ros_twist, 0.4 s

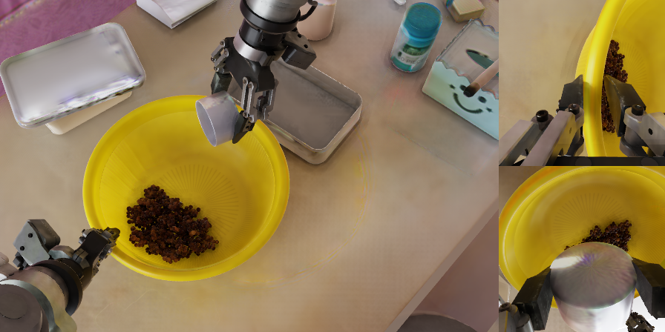R 462 -85 178, 7 37 -93, -95 32 6, 64. L 481 124 88, 34 -54 -77, -1 -82 57, 20. Camera 139 200 853, 33 -34 -88, -72 -70 0

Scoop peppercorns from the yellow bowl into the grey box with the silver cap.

right_twist: {linear: {x: 0.007, y: 0.014, z: -0.060}, angular: {x: -0.15, y: -0.06, z: 0.66}}
right_gripper: {position: 0.023}
left_twist: {linear: {x: 0.000, y: 0.000, z: 0.000}, angular: {x: 0.00, y: 0.00, z: 0.00}}
left_gripper: {position: 0.000}
